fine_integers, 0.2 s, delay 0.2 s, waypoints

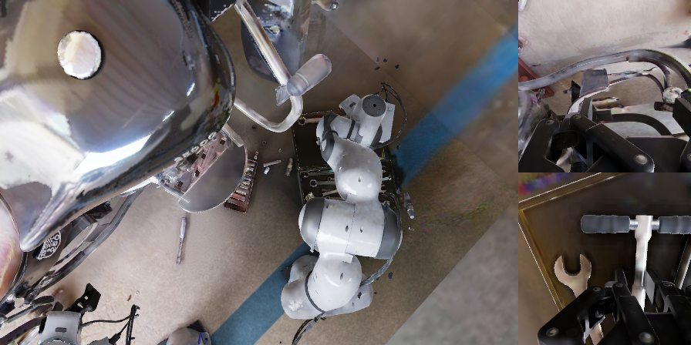R 377 -662 21, -6 -6 -100, -76 65 1, 28. L 348 323 367, 47 1 -88, -2 100 0, 89. Camera 314 -201 1399, 8 -6 -100, -50 -87 1
37650,-66183,2088,12798,-27826,385,2780,34831,32323,36729,-294,26528,14,8858

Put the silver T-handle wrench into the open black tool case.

37912,-66512,2102,12772,-27780,537,2788,34832,32321,36733,-294,26528,13,8860
